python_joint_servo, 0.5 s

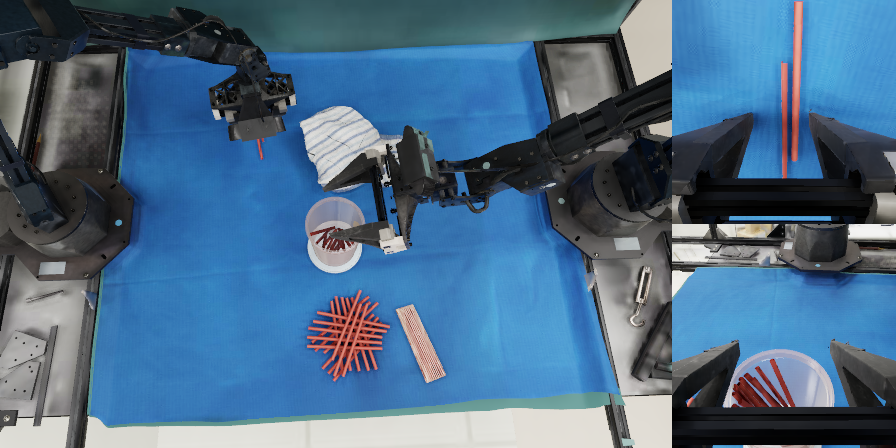R joints 6 6 44 0 -35 0, -44 16 174, -9 96 -25, 100 10 0, 67. L joints 34 20 22 -1 49 114, 208 151 18, -1 1 -100, -17 98 1, 41. Camera -271 28 795, 32 -2 -95, -4 -100 1
right.servo_j([0.100, 0.103, 0.768, 0.005, -0.619, -0.001])
right.gripper.move(0.067)
left.servo_j([0.590, 0.341, 0.392, -0.012, 0.847, 1.988])
left.gripper.move(0.041)

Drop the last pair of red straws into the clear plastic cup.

left.servo_j([0.589, 0.354, 0.394, -0.011, 0.825, 1.986])
left.gripper.move(0.042)
